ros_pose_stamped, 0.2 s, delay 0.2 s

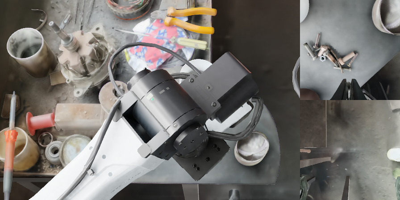R 277 -276 306, 47 0 -88, -2 -100 -1, 98. L 206 3 271, 18 -8 -98, -73 -68 -8, 6. Camera 3 -8 905, 41 12 -91, 3 -99 -11
right_pose: {position: {x: 0.2771, y: -0.2760, z: 0.3061}, orientation: {x: -0.971, y: 0.010, z: -0.240, w: 0.005}}
right_gripper: {position: 0.0982}
left_pose: {position: {x: 0.2061, y: 0.0032, z: 0.2708}, orientation: {x: 0.911, y: -0.400, z: 0.099, w: 0.001}}
left_gripper: {position: 0.0062}

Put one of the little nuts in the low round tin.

right_pose: {position: {x: 0.2773, y: -0.2760, z: 0.3063}, orientation: {x: -0.971, y: 0.011, z: -0.240, w: 0.005}}
left_pose: {position: {x: 0.2116, y: -0.0652, z: 0.2713}, orientation: {x: 0.913, y: -0.388, z: 0.119, w: 0.029}}
left_gripper: {position: 0.0020}
